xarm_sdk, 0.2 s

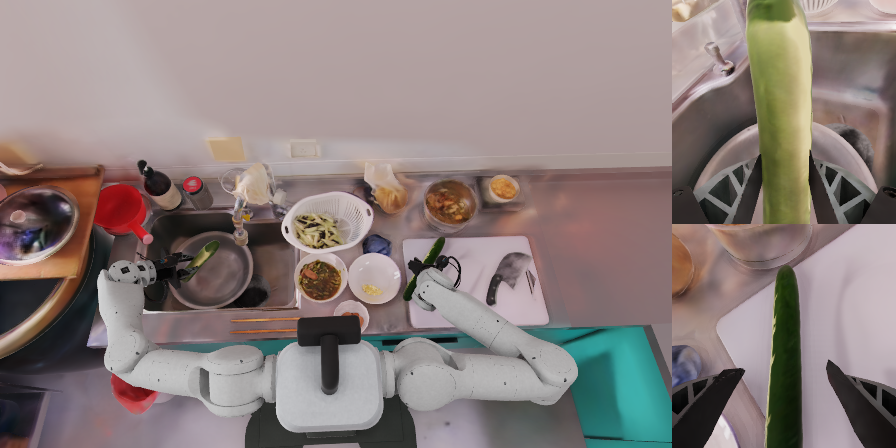R 356 -336 303, 53 -20 -82, -57 -80 -17, 73. L 424 444 256, 43 -65 -63, -89 -42 -18, 31. Camera -96 -3 1537, 45 -2 -89, -4 -100 1
right.set_servo_cartesian([356.0, -336.1, 302.5, -168.5, -32.7, -41.8])
right.set_gripper_position(753)
left.set_servo_cartesian([424.2, 444.1, 256.4, -164.1, -49.1, -77.1])
left.set_gripper_position(320)

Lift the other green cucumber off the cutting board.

right.set_servo_cartesian([356.7, -336.8, 303.5, -168.2, -32.6, -42.2])
right.set_gripper_position(760)
left.set_servo_cartesian([451.0, 446.8, 229.7, -159.4, -30.4, -81.1])
left.set_gripper_position(0)
